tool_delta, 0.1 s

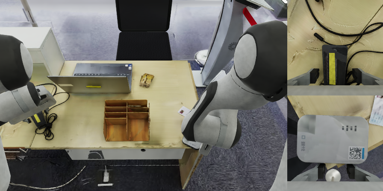R 282 785 413, 0 100 0, 47 0 88, 42. L -489 768 521, -1 100 0, 78 1 62, 68. Camera 807, 0 76 65, 100 -1 0

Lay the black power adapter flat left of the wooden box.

R500500501500500501501 L507502516501500501501
